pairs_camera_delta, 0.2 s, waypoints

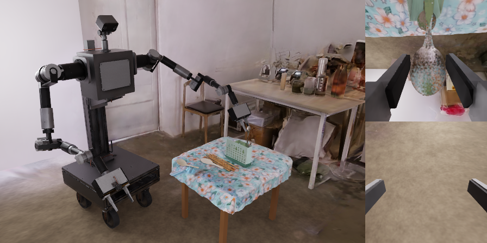R -276 388 1332, 57 79 -22, -65 26 -71, 82. L 420 47 1843, 39 91 -12, 75 -24 62, 33. Base. Camera 945, 0 -94 -34

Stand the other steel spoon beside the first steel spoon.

R: position x=+0 y=+0 z=+0 rotation rx=+0.0 ry=+0.0 rz=+0.1 | L: position x=+0 y=+10 z=+3 rotation rx=+0.0 ry=+0.1 rz=+0.0 grip=-6 | base forward=+0 left=+0 turn_left=+0.0
